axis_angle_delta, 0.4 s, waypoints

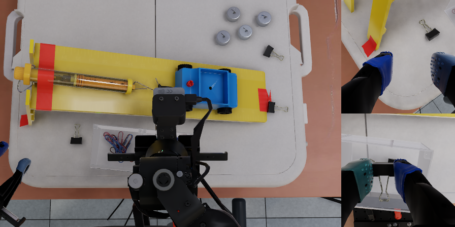R 244 -17 58, 28 1 -96, 1 -100 -1, 18. L 222 217 94, 61 -41 -68, -56 -83 0, 37. Camera 204 -35 638, 16 3 -99, 1 -100 -2

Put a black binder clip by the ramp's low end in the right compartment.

right position: -0.2 0.2 -1.4; rotation: 0.82 0.20 0.53 0.3; gripper: 0.0
left position: 0.0 0.0 0.0; rotation: -0.92 0.12 0.36 0.2; gripper: 3.7
